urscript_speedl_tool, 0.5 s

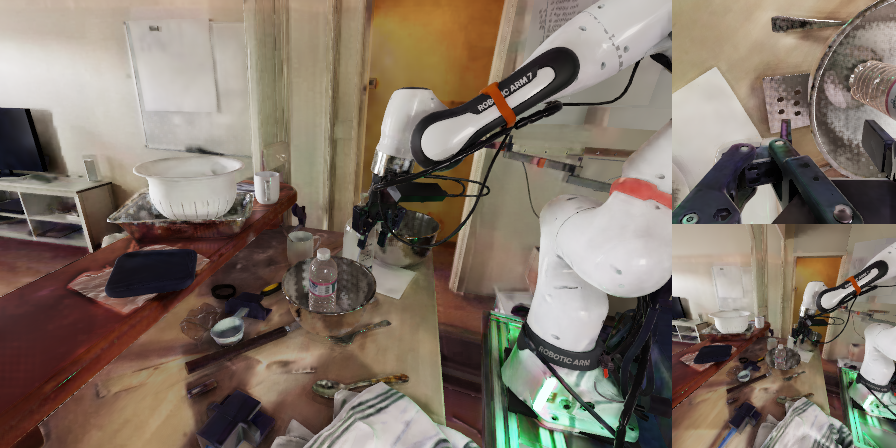R 97 330 687, -16 99 1, -84 -13 -53, 57. Camera 522, 1 38 92, 100 -4 0

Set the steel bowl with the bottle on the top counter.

speedl(in_tool([0.003, -0.006, 0.040, -0.05, -0.01, 0.00]), a=5)
rq_move(111)
